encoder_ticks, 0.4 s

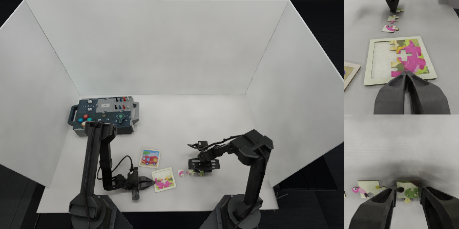R joints 26 19 53 -2 18 29, 217 -177 16, 0 1 -100, -1 -100 -1, 27. L joints -9 57 62 66 -79 26, 161 71 13, 12 -92 -36, -99 -13 0, 0. Camera -109 -4 1018, 56 -2 -83, -2 -100 2
2347,2266,2646,2030,2249,2378,27,1941,2695,2752,2798,1145,2349,0

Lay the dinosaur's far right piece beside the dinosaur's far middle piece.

2344,2274,2650,2031,2243,2376,22,1931,2711,2742,2770,1168,2348,0
